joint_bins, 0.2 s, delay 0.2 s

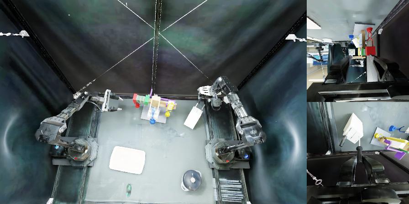R joints -76 -4 7 -161 -85 5, 323 -315 224, -5 30 -95, -14 94 30, 14. L joints 77 -6 37 -69 64 -67, 272 209 196, -1 -88 -48, 100 -1 -1, 61. Camera -205 21 1227, 44 -2 -90, 1 -100 3

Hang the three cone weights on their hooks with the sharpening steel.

131 126 138 128 137 128 0 128 128 128 128 128 128 255
